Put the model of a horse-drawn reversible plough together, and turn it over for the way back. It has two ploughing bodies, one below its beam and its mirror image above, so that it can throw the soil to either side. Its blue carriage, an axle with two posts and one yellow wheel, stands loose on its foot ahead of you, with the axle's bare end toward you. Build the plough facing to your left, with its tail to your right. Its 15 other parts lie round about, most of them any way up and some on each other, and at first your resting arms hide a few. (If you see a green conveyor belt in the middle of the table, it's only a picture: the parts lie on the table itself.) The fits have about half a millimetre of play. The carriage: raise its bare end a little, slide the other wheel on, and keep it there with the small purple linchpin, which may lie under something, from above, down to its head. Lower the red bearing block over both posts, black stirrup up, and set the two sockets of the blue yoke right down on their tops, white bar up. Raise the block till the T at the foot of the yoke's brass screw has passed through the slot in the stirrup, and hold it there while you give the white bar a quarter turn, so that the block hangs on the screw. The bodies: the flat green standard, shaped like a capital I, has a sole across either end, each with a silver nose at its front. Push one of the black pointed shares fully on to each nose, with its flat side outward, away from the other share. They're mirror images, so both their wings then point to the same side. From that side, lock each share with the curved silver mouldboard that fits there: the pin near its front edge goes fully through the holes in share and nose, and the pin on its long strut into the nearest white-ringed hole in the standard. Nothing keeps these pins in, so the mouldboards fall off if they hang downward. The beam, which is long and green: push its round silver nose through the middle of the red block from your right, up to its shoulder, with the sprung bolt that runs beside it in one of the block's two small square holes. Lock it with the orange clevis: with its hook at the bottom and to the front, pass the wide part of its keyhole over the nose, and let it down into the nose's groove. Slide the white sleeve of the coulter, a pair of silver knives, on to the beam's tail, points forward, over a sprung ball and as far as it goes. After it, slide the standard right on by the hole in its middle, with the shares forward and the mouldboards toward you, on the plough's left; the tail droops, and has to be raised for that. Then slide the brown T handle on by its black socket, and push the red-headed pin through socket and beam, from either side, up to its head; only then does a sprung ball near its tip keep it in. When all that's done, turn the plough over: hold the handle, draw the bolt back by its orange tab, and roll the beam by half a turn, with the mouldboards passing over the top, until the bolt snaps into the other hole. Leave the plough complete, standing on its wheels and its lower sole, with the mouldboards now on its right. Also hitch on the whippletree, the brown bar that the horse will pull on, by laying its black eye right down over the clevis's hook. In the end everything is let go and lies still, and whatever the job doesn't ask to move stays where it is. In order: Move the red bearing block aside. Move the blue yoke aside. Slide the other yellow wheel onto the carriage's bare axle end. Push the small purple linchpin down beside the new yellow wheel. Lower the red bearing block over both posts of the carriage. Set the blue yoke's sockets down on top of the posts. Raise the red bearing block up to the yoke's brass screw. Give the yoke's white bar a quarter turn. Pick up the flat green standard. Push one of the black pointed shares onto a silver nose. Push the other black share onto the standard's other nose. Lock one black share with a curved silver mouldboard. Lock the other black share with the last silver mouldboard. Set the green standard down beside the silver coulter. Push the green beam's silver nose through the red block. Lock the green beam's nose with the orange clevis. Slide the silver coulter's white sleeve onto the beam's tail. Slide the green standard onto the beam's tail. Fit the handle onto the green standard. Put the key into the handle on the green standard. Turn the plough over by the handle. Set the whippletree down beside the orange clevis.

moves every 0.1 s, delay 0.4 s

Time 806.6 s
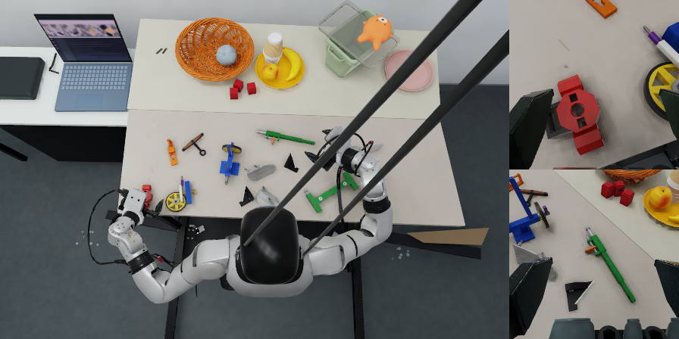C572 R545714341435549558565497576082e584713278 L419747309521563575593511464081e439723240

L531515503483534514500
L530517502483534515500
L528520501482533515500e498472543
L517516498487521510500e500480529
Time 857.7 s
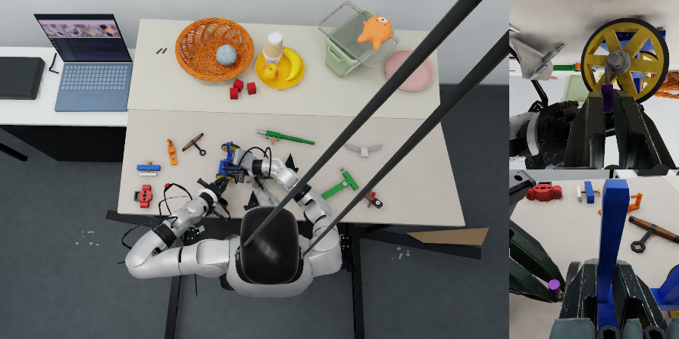C572 R475743331408536513514500599010e549730292 L480747323547551572416501554007e430709256

L497503500
L498502500
L498501500
hold
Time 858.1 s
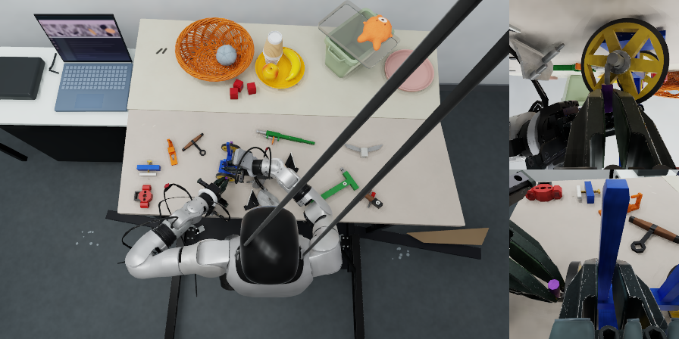C572 R475743331408536513514500599010e549730292 L480747322547551572416501554007e430708256

hold
L499500500
L499499500
L496499500
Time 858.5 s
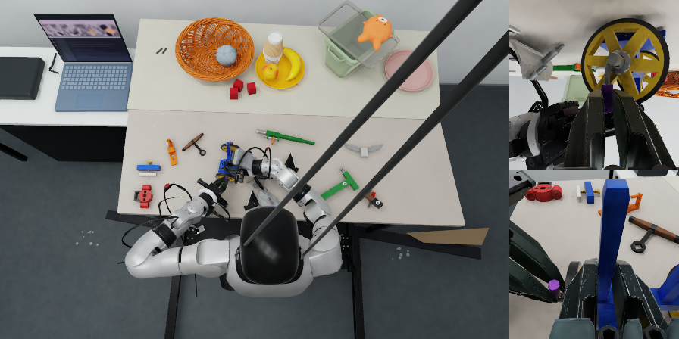C572 R474743331408536513514500599010e549730292 L480747322547551572416501555007e430708256

L494499501500500501494
L494499501e498485505
L496501502e499486507
L500503500
L506498500501500495494
L506497500501501496494
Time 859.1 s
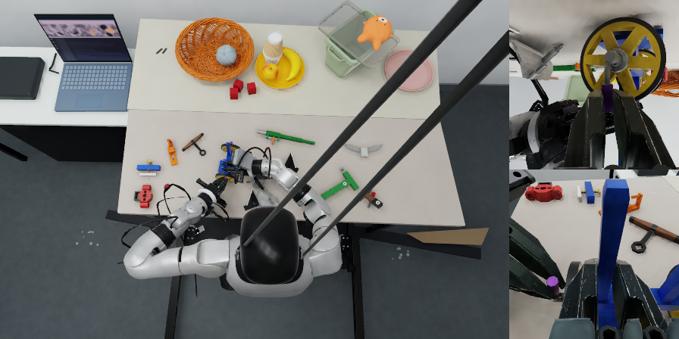C572 R474743331408536513514500599010e549730292 L478746322547551572417499555007e430707256

L506496500502501497494
L506496500501501497494
L506495501502502497494e500497503
L506494501502502497494
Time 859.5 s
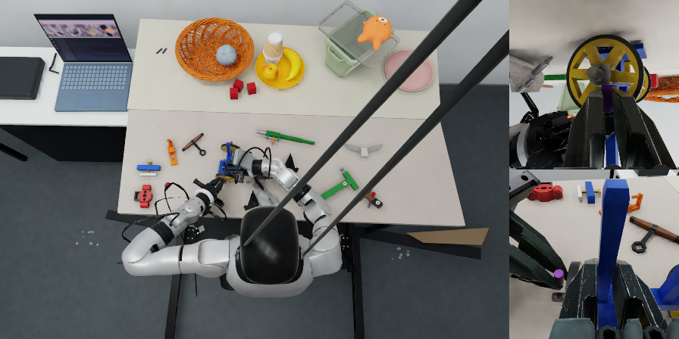C572 R474743331408536513514500599010e549730292 L476749323543555572415497553007e429704258

L506494501502501497494
L505496500
L504497500
L502498500
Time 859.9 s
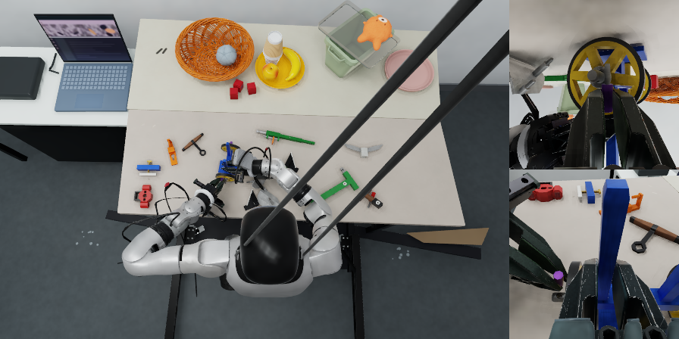C572 R474743331408536513514500599010e549730292 L476749323543554572415498553007e429704258

hold
hold
hold
hold
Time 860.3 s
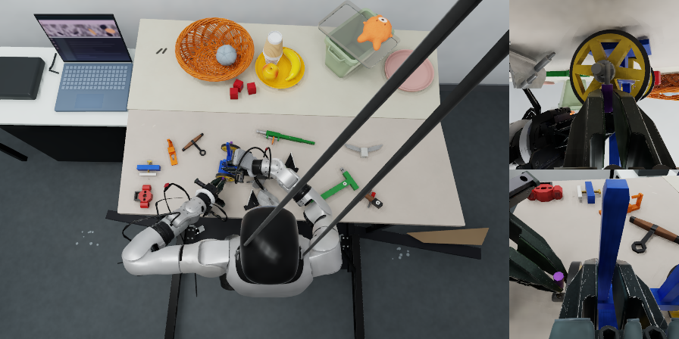C572 R474743331408536513514500599010e549730292 L477748323545553572415498553007e429703258

hold
hold
L503499499500500499494
L506499499500500498494
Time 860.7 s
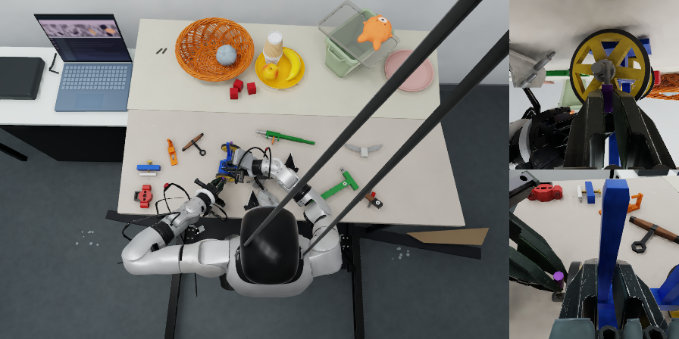C572 R474743331408536513514500599010e549730292 L477748323545553572415499553007e429703258

L506498499
L505498498e500495504
L504498498e500493504
L504499498
L504500498
L504499498
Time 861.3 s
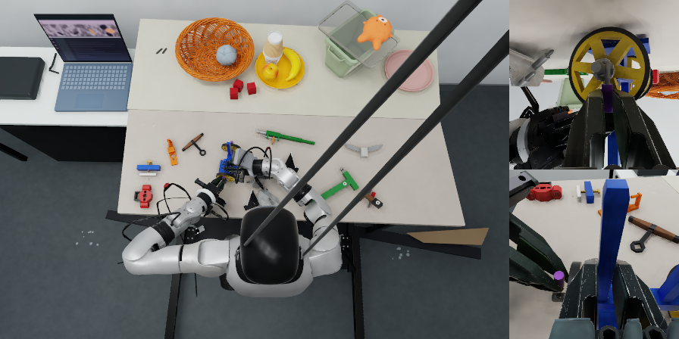C572 R475743331408536513514500599010e549730292 L477748323544552573415499552007e429704259

L504499498
L504499498
L504500498
L503500498
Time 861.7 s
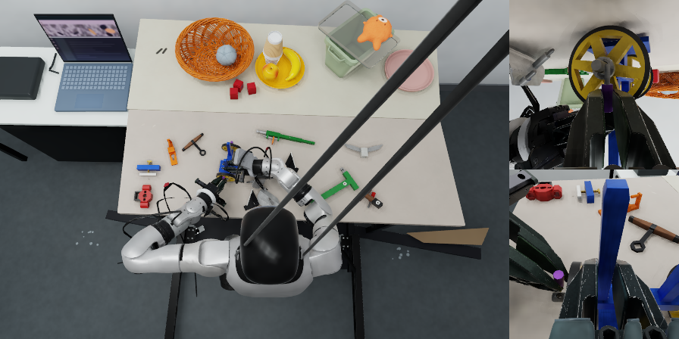C572 R475743331408536513514500599010e549730292 L477748323544552573415499552007e429702260

L504500498
L504500498
L505501497
L506501497
L507502497
L507502496
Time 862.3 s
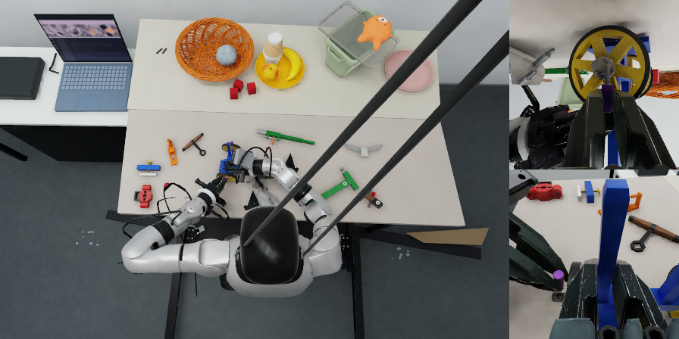C572 R475743331408536513514499599010e549730292 L477748323544552573414499552007e429702260

R498500499 L506502495499503499493e500498503
R498500498 L506502495499503499494e500497503
R498500498 L506502495499503499494
R498500499 L505502495499502498494
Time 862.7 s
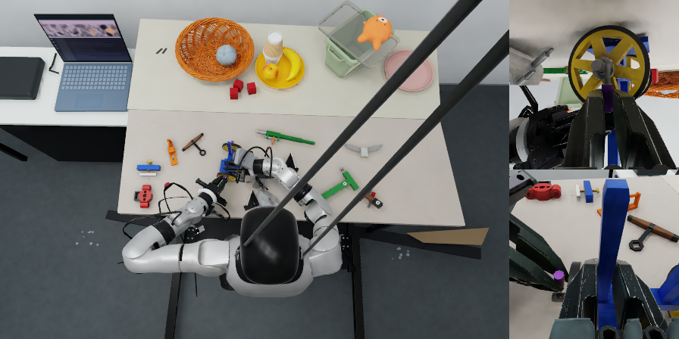C572 R475743332408536514514499599010e550730292 L478748324543551574414499551007e429703260

R497500499 L505502495499502498494
R497500499 L505501495499502498494
R497500499 L505501496499503499494
R497500499 L505501496498503499494
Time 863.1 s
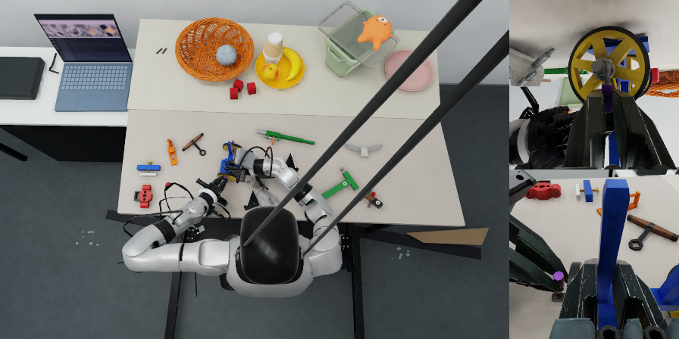C572 R476743332408536514514499599010e550730292 L478748324543551574414498551007e429703261

R497500499 L503499496498503499494
R497500499 L502496497498502499494
R497500499 L501493498
R498500499 L500491500
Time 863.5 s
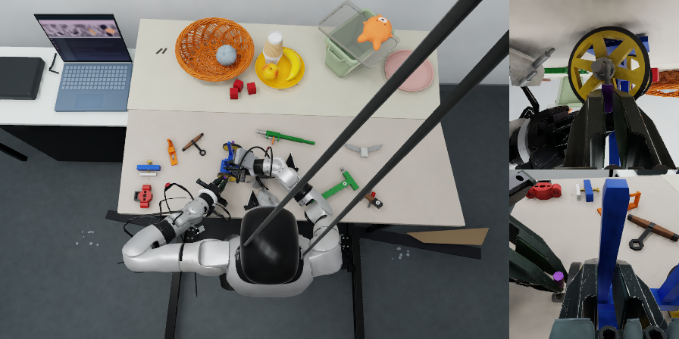C572 R476743332408536513514499599010e550730292 L478748323543551575414498551007e429703261

R498500499 L500494500
L496499502
L495501502
L495502502
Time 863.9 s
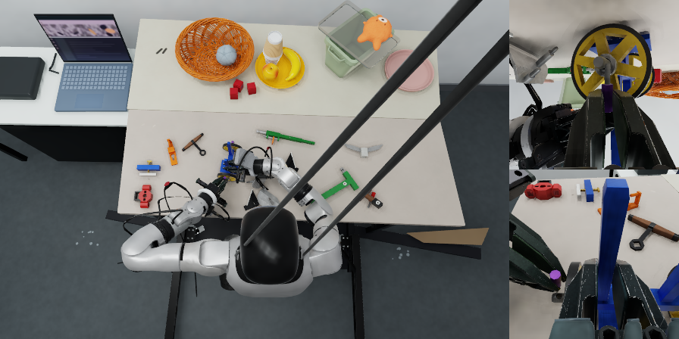C572 R475743332408536514514499599010e550730292 L479746323546552572415500553007e429700261

L495502502
L495502502
L495502502
L496502501
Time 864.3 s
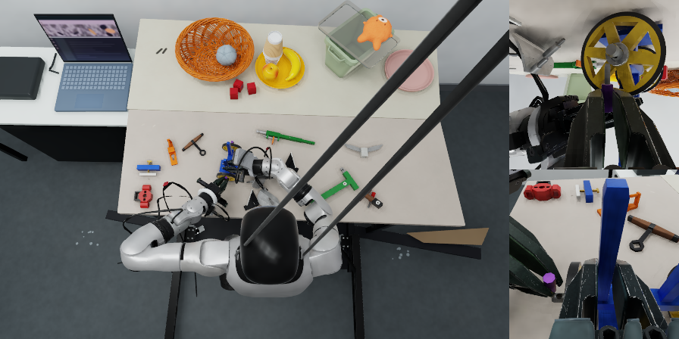C572 R475743332408536514515499599010e549730292 L480745322547551572416501555007e429699261

L498501501
L499501500
hold
hold
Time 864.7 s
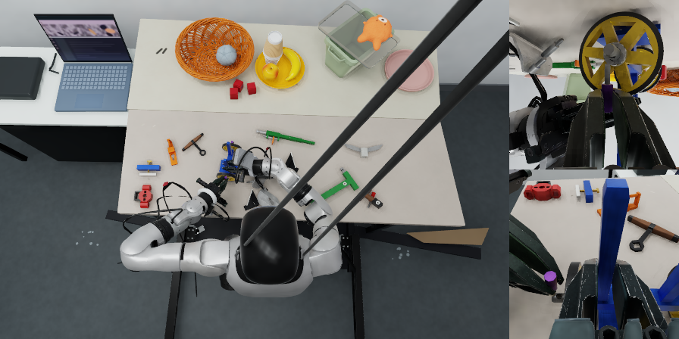C572 R475743332408536514515499599010e549730292 L479745322547551572416501554007e429698261

hold
L500500501
L500500502501500499493
L501500502
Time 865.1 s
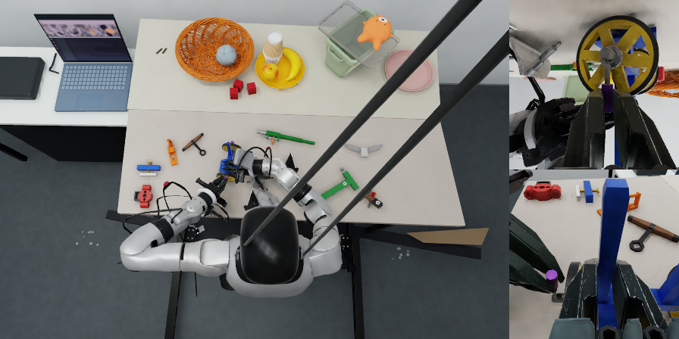C572 R475743332408536514515499599010e549730292 L479746323546552572416500554007e429699261

hold
hold
hold
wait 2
L501500500500500499493
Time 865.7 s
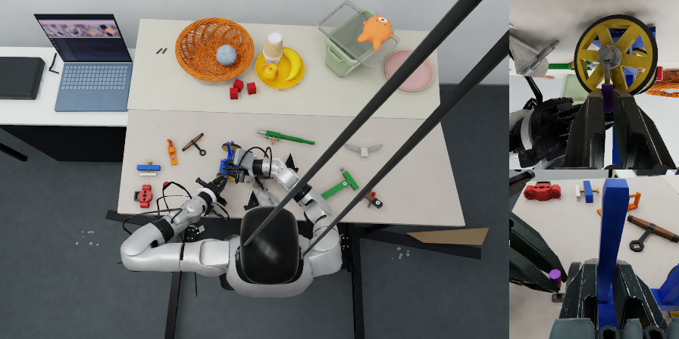C572 R475743332408536514515499599010e549730292 L479746323546551573415501553007e429699261

L501501500
L500502500
L500503500
L500504500
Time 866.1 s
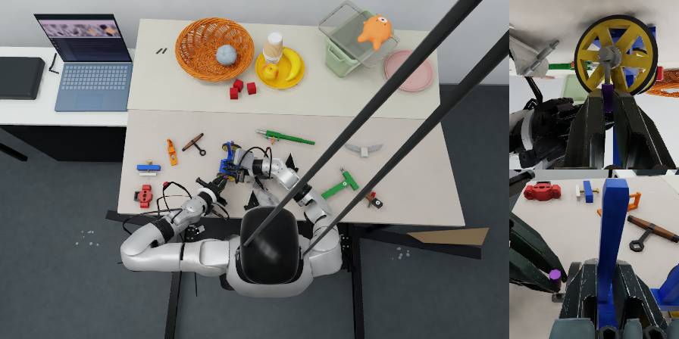C572 R475743332408536514515499599010e549730292 L479746323546551573415501553007e429700261

L500504500
L499505499
L499504499
L499504499
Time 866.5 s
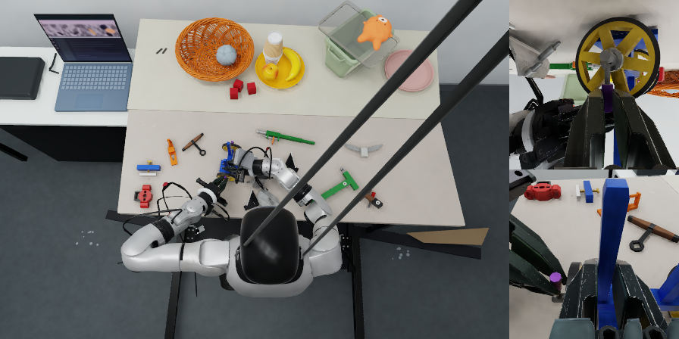C572 R475743332408536514515499599010e549730292 L479746323547551573415502553007e429701261

L499504498
L499504498e500496502
L499503498
L499504498
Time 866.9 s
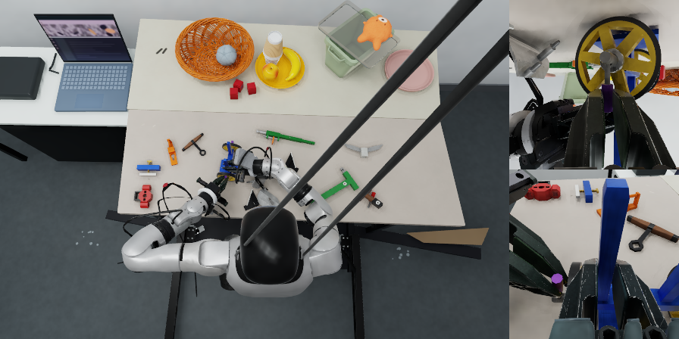C572 R475743332408536514515499599010e550730292 L479746324547549573415501553007e429702261

L499503498
L499503498
L499503498
L499501499
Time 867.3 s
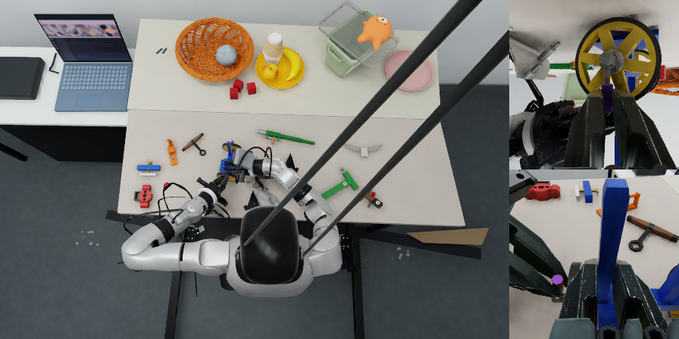C572 R475743332408536514515499599010e550730292 L479747324547550573416500554007e429701261

L499499499
L498499498
L498499497498500501493
L499500498
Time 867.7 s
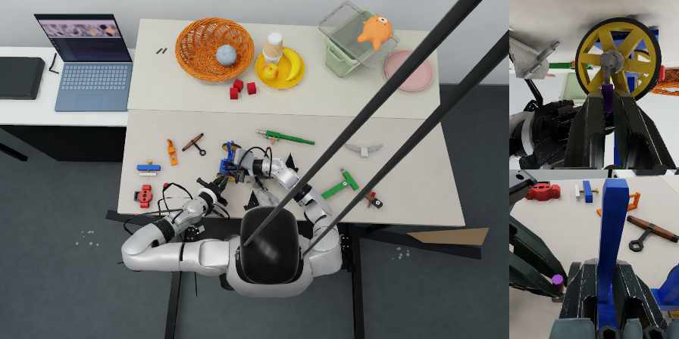C572 R475743332408536514515499599010e549730292 L479747324547549573415501553007e429701261

R501500503 L500501499
R501500503 L500502500
R501500503 L500503500
R501500503 L500502500
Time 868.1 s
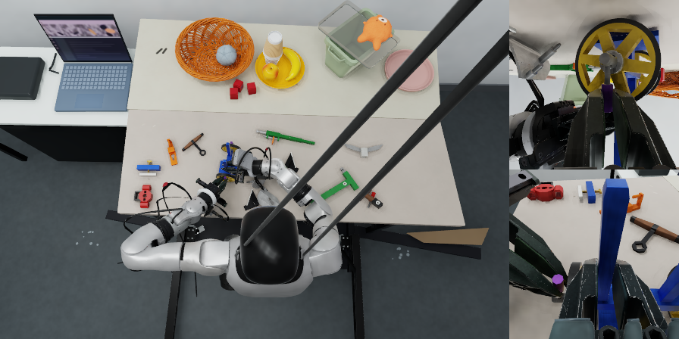C572 R475743331408536513514500599010e549730292 L479747323547551572416501554007e429700261

R501500502 L499502500
hold
hold
L500500499
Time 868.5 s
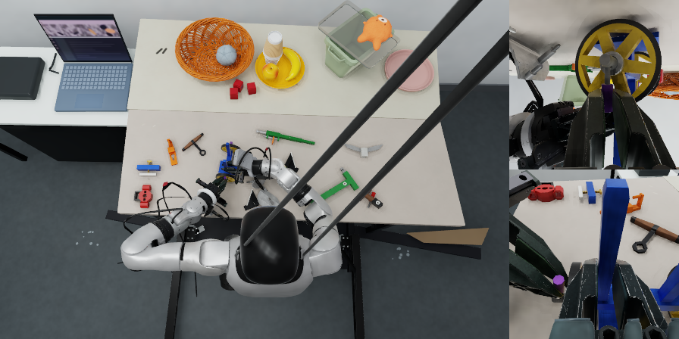C572 R474743331407536513514500599010e549730292 L479747323546551572415502553007e429700261

L500499499
L499499498
L499499498
L499500498
R501500502 L500501499
R501500502
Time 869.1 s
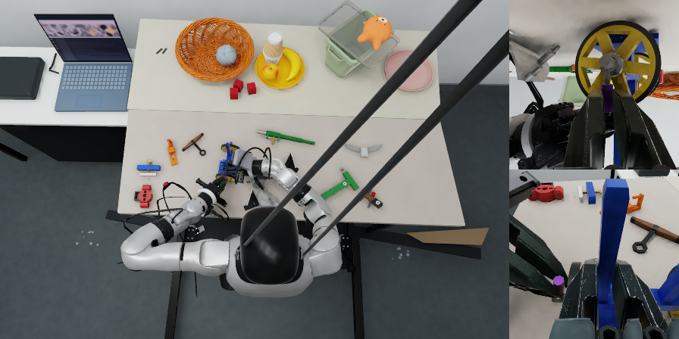C572 R474743331407536513513500599010e549730292 L478747323546552572415501553007e429700261

R501500502
R501500502
hold
hold
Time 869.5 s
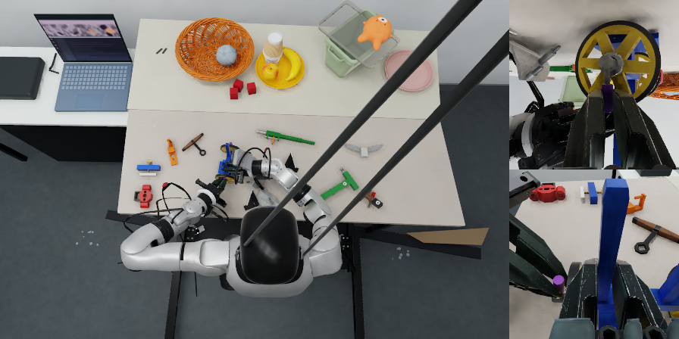C572 R474743330407536512513500599010e549730292 L478747322546551572415502553007e429699261

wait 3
L500503499
L499505499
L499507499
L499508498
L500500500500500500493
L500500500
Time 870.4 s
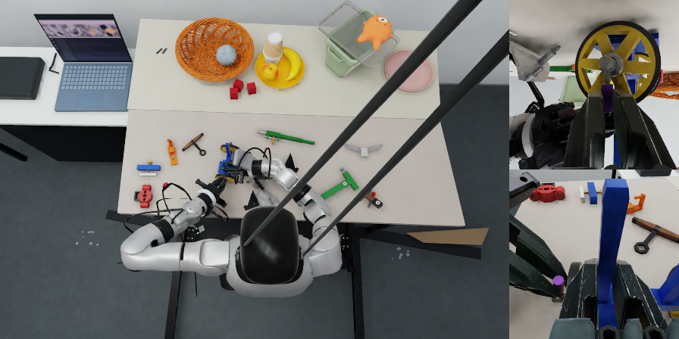C572 R474743331407535512513500599010e549730292 L478747322546551573415501553007e429699261

L501499501
L502500501
hold
hold
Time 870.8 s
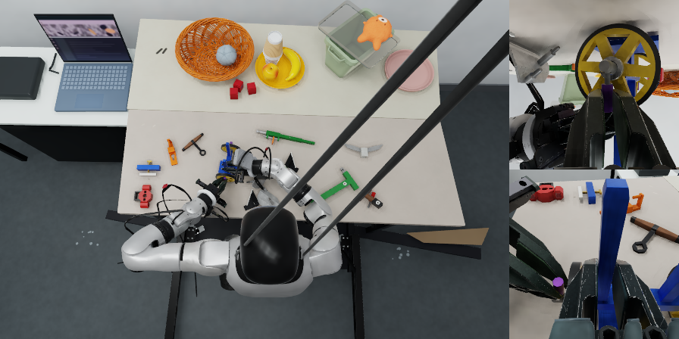C572 R474743331407535513514500599010e549730292 L478748323547550573416501554007e429701261

hold
hold
L500497499
L500494499
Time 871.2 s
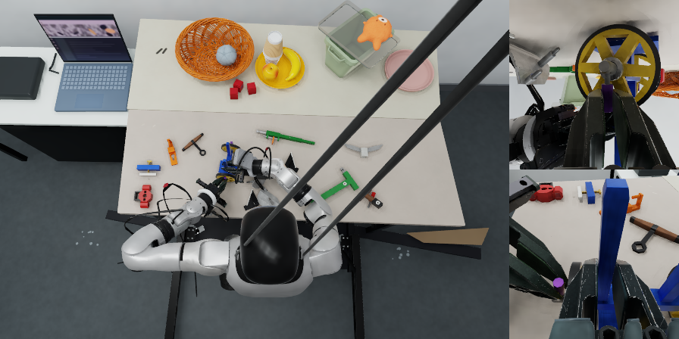C572 R475743331407536513514500599010e549730292 L479748323547551573416500554007e429701261

L500498499
L500500500
L500500500500500500493
hold
hold
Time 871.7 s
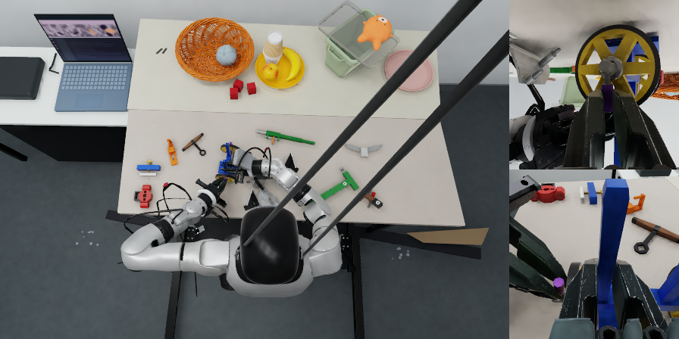C572 R474743331407535512513501599010e549730292 L478748322546551572415501553007e429700261

hold
hold
L500497500
L500495500502501500493
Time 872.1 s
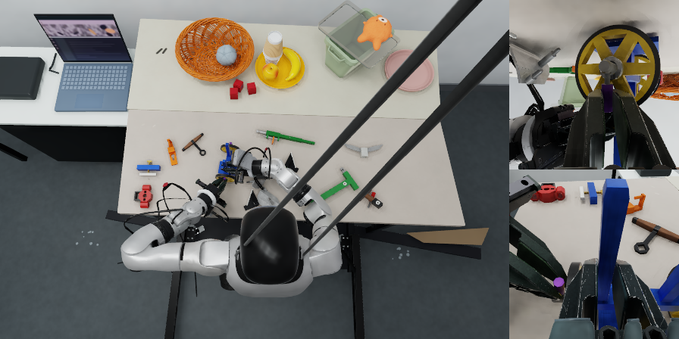C572 R474743331407535512513500599010e549730292 L478748322546552572415501553007e429700261

L501498500
R501500502 L501501501
R502500502 L501503501
L500505501
L500506500
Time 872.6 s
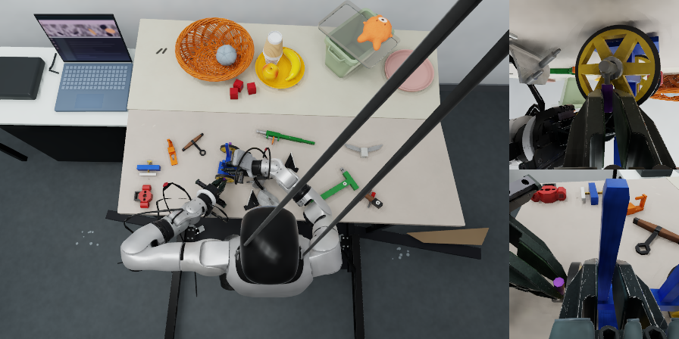C572 R474743330407535511512501599010e549730292 L478748322546552572415501553007e429699261

L499507499
L499507499
R498500498 L499509498
R498500497 L500500500500500500493
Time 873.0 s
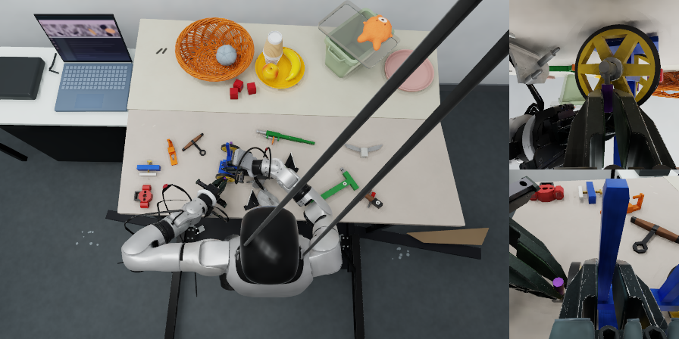C572 R475743331407536513514500599010e549730292 L478748323547550573415501553007e429701261

R497500496 L500500500
R498500496
R499500497
R498499497
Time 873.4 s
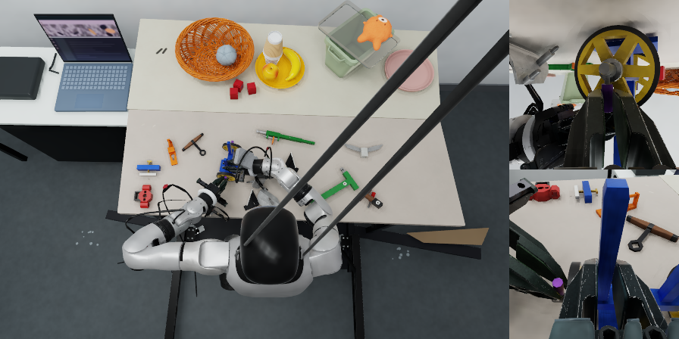C572 R475743332408536514515500599010e549730292 L479748324547548574416500554007e429702262

R499500498
L500499499
L500497498
L500497498500500500514
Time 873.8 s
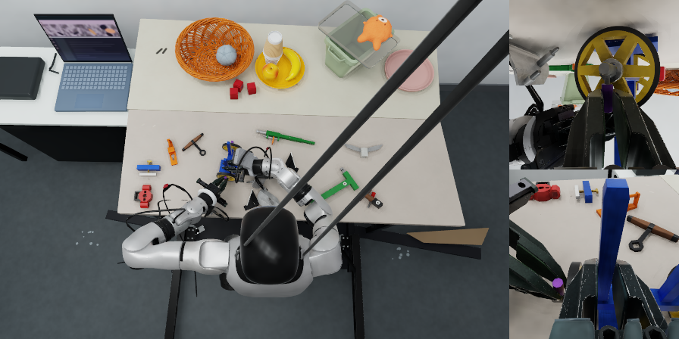C572 R475743332408536514515500599010e549730292 L479748323547549573416500554007e429701262

L500498499501500500506
L501497501
L500496502
L501495503
L501495503
L501496502
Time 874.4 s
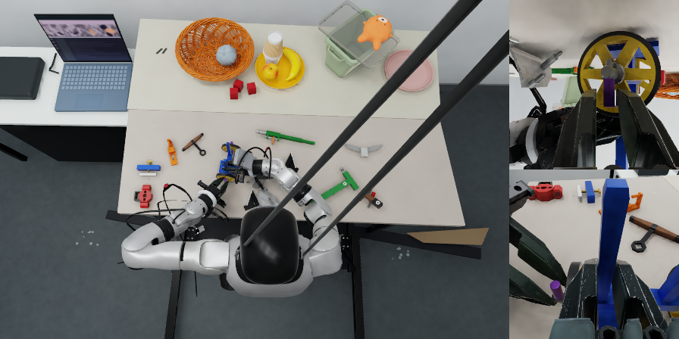C572 R475743331408536513514500599010e549730292 L479749322547551572416501554014e429700262

L500497501
L499498499
L499498499
hold
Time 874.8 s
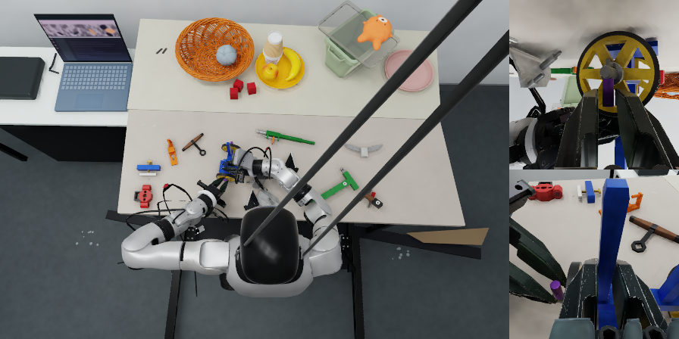C572 R475743331408536513514500599010e549730292 L479749322547551573416500554013e429700262

hold
hold
hold
L497498494500500500517
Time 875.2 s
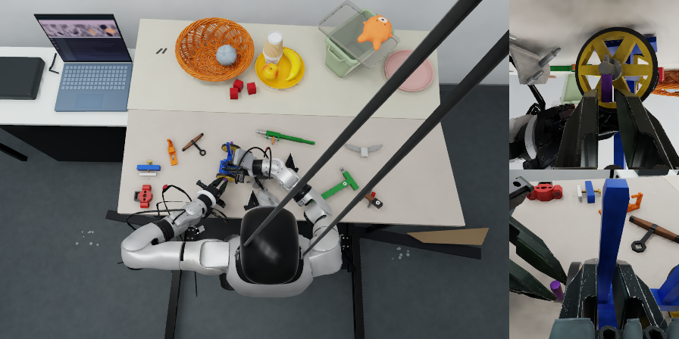C572 R475743331408536513514500599010e549730292 L478748322547549573416500554013e429699262

L494497489500500499517
L494496491500501499510
L494490490
L491486486
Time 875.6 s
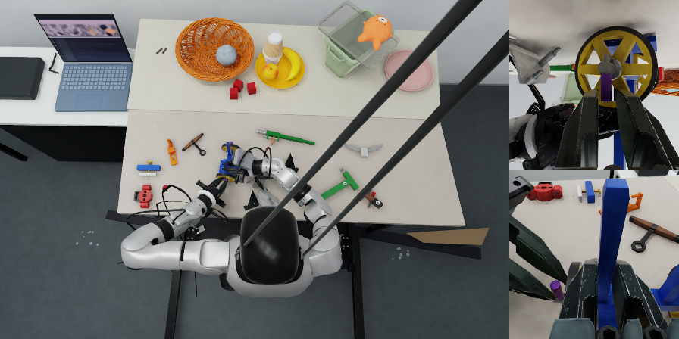C572 R475743331408536513514500599010e549730292 L478748322547549573416500554016e430698262

L493489488
L499492496501499497500
L501497500501498497500
hold
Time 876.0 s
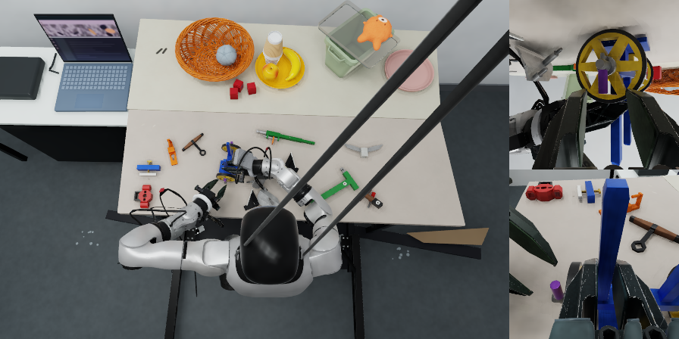C572 R475743331408536513514500599010e549730292 L475746318547550573416499555029e431691263

hold
L499502499
hold
hold
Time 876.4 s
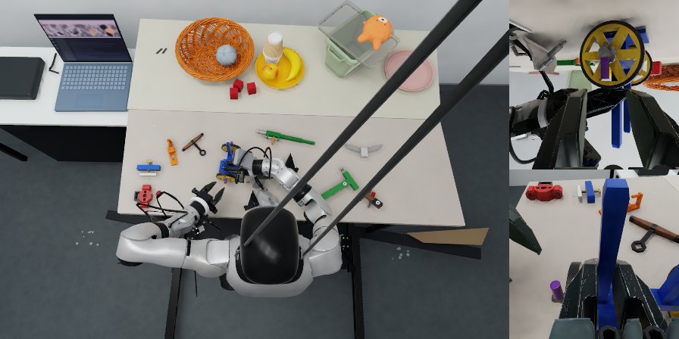C572 R475743331408536513514500599010e549730292 L474744316548549573416500555029e432685265

hold
hold
L487502500498486504540
L475503500497473509540
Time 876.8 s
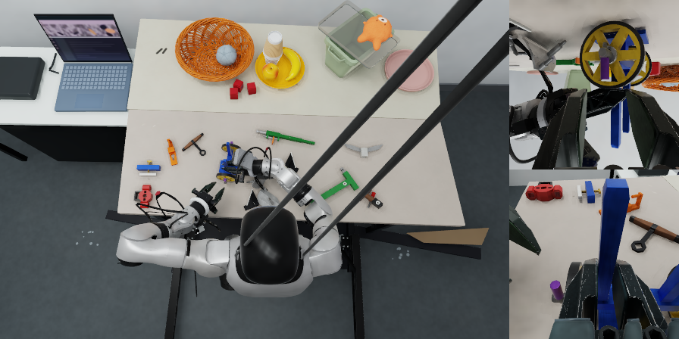C572 R475743331408536513514500599010e549730292 L474744316548549573416501554029e432686264

L469503498495464510538
L467504497495461510519
L465506496493460509508
L466504496494461508500
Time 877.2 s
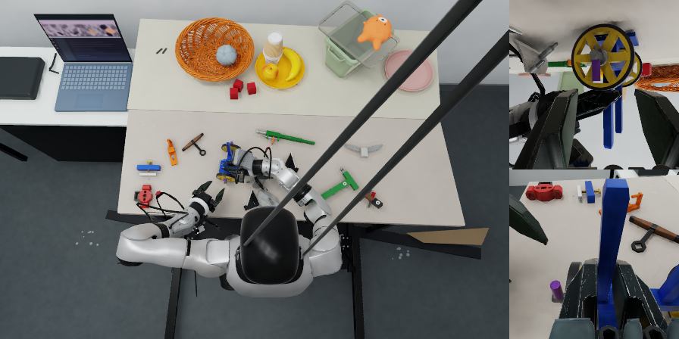C572 R475743331408536513514500599010e549730292 L471744316539550577411498546053e432686264

L465504496493461507500
L464504495492461505500
L463504494491461503500
L460505493491461501500
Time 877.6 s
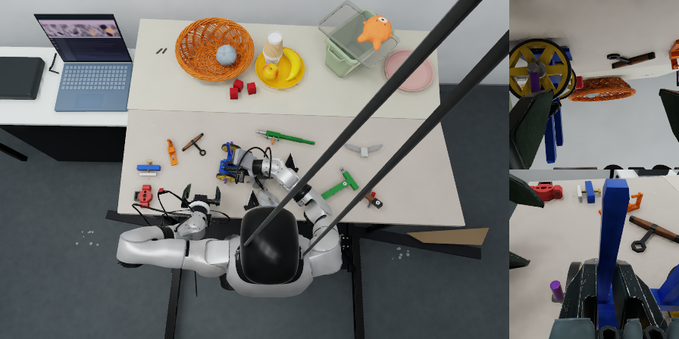C572 R475743331408536513514500599010e549730292 L459745316494556583401489500081e431689263

L459506493491460497500
L458505493491460494500
L458506492492460489500
L457510489491460485500
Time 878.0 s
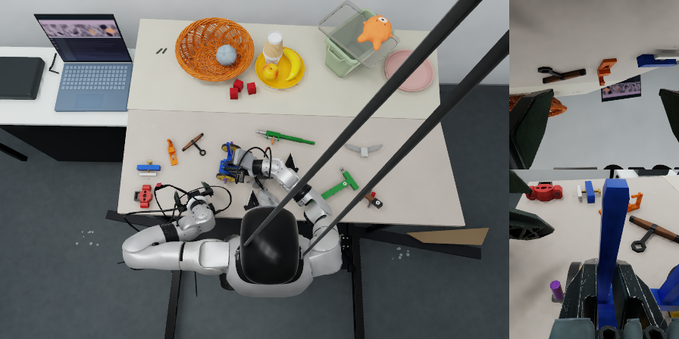C572 R475743331408536513514500599010e549730292 L447746315456561566412485455081e430701263

L457510490492462480500
L458503497497464478500
L458502499500467473500
L458503500501471469500
